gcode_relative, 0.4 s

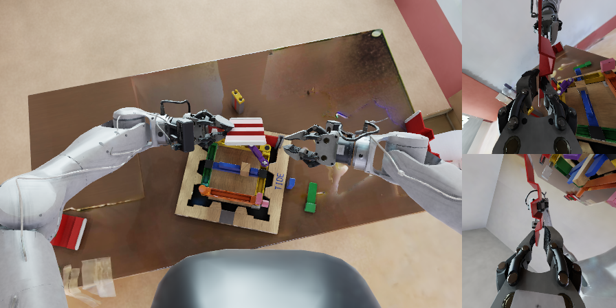R 440 -104 261, 20 94 -28, -86 3 -51, 16. L 478 29 231, 3 -100 5, -82 -6 -57, 3. Camera 190 16 1005, 28 1 -96, 4 -100 0

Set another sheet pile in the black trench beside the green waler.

T1 G91 G1 X2.4 Y-48.8 Z-13.0 A-1.9 B5.9 C-9.8 S17.5
T2 G91 G1 X-0.4 Y2.3 Z5.3 A1.9 B3.4 C3.5 S0.0
